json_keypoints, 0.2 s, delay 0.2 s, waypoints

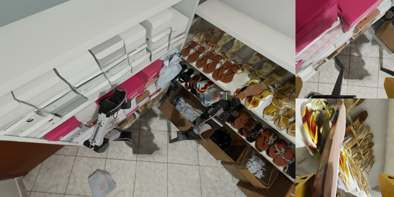R 254 -671 387, 26 -95 14, -43 2 90, 70. L 200 253 480, 48 2 -88, 0 -100 -2, 94. Camera -121 64 1276, 41 0 -91, -1 -100 0
{"right": {"points": [222.5, -556.4, 369.9, 273.2, -671.8, 346.6, 234.4, -670.0, 428.1]}, "left": {"points": [142.9, 251.3, 585.9, 200.2, 196.4, 479.3, 200.1, 310.4, 481.5]}}

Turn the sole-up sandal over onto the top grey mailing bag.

{"right": {"points": [226.3, -570.0, 369.3, 276.9, -685.3, 345.7, 239.4, -683.5, 427.3]}, "left": {"points": [142.9, 251.4, 586.0, 200.3, 196.4, 479.5, 200.1, 310.4, 481.7]}}
